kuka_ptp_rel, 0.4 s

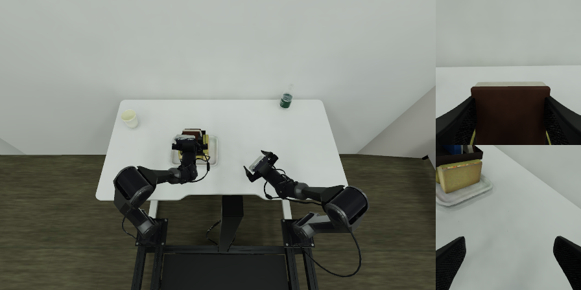R joints 36 83 -17 15 -31 -31, 284 -130 123, 77 40 -50, 60 -73 33, 99. L joints -45 95 -36 -58 -55 30, 379 152 179, 97 1 -25, 1 -100 1, 65. Camera -161 32 1033, 50 0 -87, 1 -100 1

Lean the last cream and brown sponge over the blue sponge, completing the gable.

R: GRIP(99.8)
L: PTP_REL {A1 -0.04, A2 2.04, A3 0.63, A4 1.48, A5 -1.44, A6 -2.73}
L: GRIP(23.8)
